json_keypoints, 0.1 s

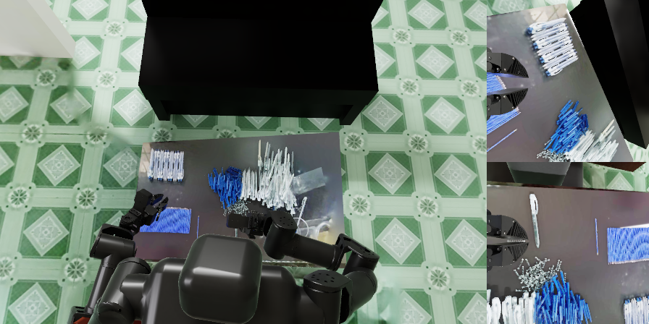R 239 -36 113, 2 36 -93, 100 -1 2, 3. L 317 290 149, 60 -30 -74, -45 -89 0, 16. Camera 80 -37 1467, 30 1 -95, 8 -100 1
{"right": {"points": [237.1, -79.8, 225.3, 227.8, -36.3, 113.2, 250.6, -36.4, 113.6]}, "left": {"points": [244.9, 326.0, 238.2, 308.7, 273.9, 149.1, 324.7, 305.8, 149.1]}}

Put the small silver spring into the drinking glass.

{"right": {"points": [236.5, -114.5, 240.4, 230.4, -65.9, 130.4, 250.4, -66.7, 130.8]}, "left": {"points": [244.9, 326.1, 237.9, 308.6, 273.8, 148.9, 324.8, 306.0, 148.9]}}
